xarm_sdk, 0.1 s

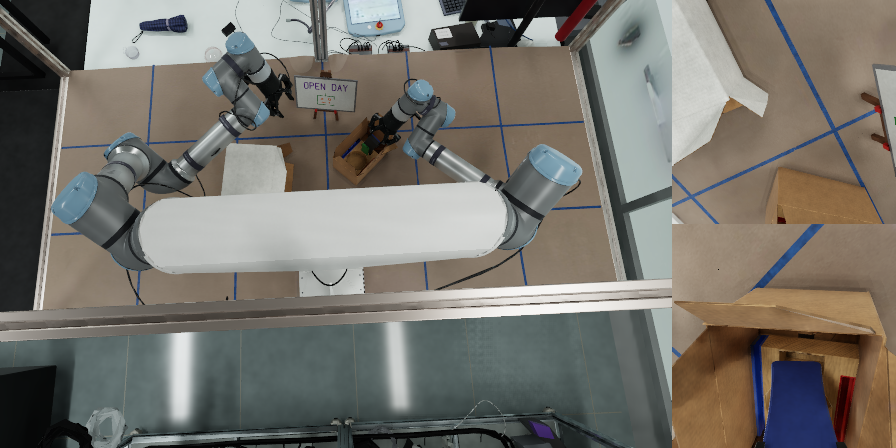R 490 -209 165, -15 46 -87, -70 -68 -23, 50. L 555 126 336, -20 -35 -92, 86 -50 0, 76. Camera -189 -24 1645, 22 0 -98, -6 -100 -1
right.set_servo_cartesian([489.6, -209.0, 164.9, -165.0, 25.3, -39.5])
right.set_gripper_position(482)
left.set_servo_cartesian([555.1, 126.4, 335.5, 180.0, 23.6, 59.7])
left.set_gripper_position(741)

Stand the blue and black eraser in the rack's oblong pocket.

right.set_servo_cartesian([485.3, -212.9, 152.7, -165.5, 25.4, -39.7])
right.set_gripper_position(91)
left.set_servo_cartesian([555.3, 126.7, 335.4, 179.9, 23.6, 59.7])
